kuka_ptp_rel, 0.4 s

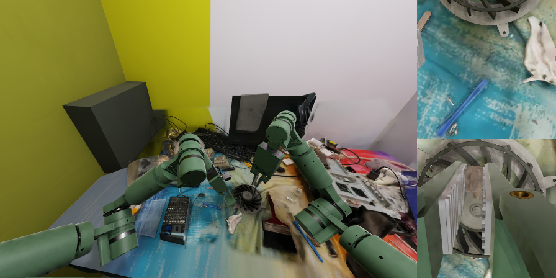R joints 160 -101 56 75 40 -129 -77, 523 -222 89, 7 6 -100, -77 -63 -9, 11. L joints -134 -119 150 -87 -26 103 -13, 457 -82 100, 17 -39 -91, -92 -40 0, 84. Torso joints 25. Base. Camera 110 -1 620, 83 0 -56, 0 -100 0

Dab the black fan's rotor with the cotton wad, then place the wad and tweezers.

R: PTP_REL {A1 0.54, A2 20.68, A3 -7.17, A4 13.72, A5 18.19, A6 7.06, A7 -9.61}
R: GRIP(11.7)
L: GRIP(85.2)
